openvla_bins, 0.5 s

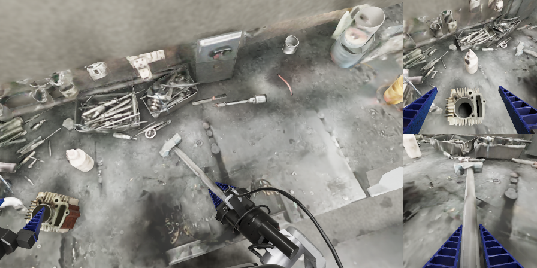R 40 172 870, -63 -46 62, 71 -66 24, 30. L -428 172 646, 16 -56 81, 98 18 -7, 103. Camera 885, 0 -35 -94

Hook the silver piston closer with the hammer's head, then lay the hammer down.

127 124 123 128 128 128 0 128 128 128 128 128 128 255
